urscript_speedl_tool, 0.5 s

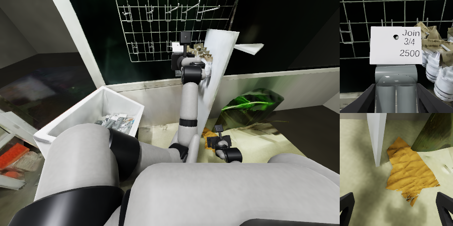R 311 605 356, 14 66 73, 98 -20 -1, 89. L 47 169 568, -14 5 99, 99 1 14, 42. Base. Camera 918, 0 71 70, 100 0 0

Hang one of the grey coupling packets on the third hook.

speedl(in_tool([0.000, 0.000, 0.000, 0.00, 0.00, 0.00]), a=5) # right
rq_move(2) # right
speedl(in_tool([-0.006, 0.005, 0.012, 0.01, 0.00, -0.04]), a=5) # left
rq_move(146) # left
set_base([0.000, 0.000, 0.000])
